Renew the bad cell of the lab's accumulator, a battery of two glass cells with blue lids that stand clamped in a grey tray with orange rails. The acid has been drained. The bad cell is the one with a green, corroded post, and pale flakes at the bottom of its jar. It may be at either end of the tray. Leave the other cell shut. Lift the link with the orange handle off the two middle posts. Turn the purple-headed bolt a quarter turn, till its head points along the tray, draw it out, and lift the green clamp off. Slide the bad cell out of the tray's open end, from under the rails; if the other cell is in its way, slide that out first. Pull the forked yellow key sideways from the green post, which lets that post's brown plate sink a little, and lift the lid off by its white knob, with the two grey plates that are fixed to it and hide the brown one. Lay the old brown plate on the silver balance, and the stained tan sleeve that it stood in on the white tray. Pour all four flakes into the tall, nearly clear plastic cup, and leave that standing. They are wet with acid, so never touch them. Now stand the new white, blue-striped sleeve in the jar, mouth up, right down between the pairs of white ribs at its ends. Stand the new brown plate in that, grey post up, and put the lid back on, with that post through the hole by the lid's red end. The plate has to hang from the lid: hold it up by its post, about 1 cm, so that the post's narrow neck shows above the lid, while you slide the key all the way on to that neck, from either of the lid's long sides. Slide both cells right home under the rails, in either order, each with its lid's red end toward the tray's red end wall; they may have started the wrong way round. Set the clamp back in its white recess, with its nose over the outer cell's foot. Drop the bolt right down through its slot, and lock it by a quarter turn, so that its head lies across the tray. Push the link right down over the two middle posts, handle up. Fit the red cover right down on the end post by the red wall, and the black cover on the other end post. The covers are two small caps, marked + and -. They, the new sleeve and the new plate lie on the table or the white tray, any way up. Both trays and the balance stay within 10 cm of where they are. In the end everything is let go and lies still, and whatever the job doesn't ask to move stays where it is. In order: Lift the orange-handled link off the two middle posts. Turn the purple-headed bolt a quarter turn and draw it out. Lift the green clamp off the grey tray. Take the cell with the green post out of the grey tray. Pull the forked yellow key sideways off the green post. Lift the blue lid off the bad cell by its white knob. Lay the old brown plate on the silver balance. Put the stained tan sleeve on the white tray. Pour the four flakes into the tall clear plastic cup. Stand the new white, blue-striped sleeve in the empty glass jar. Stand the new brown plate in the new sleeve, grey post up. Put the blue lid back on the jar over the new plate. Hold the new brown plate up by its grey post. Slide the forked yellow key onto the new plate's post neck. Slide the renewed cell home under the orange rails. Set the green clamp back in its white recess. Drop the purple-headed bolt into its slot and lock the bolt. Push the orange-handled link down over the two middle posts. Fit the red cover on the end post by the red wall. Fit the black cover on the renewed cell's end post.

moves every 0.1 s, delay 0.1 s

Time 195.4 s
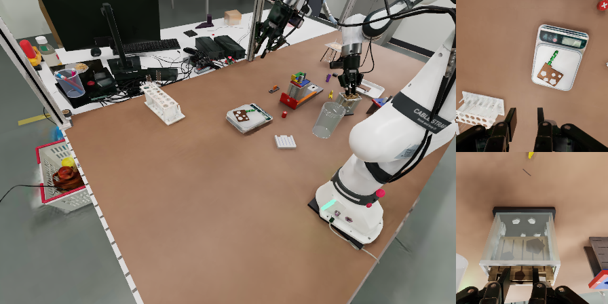C549 R673641477513579440597501523032e763521513 L543594458466594490574520436029e606502356

R508443501
R509447506502502496490
R509452510504503495490
R514463520509504492490
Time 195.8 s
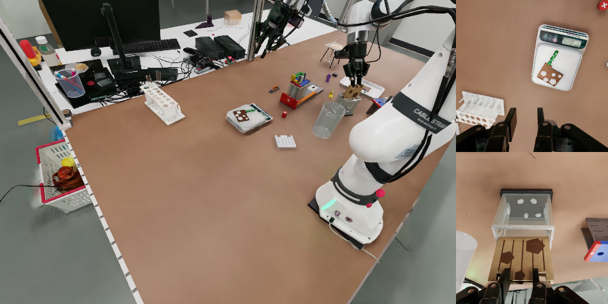C549 R672628476512579440598502522032e768516512 L543594458466594490574520436029e606502356

R520473528513506489490
R526483536518508486490
R529490541521509485490
R531494542523510485490
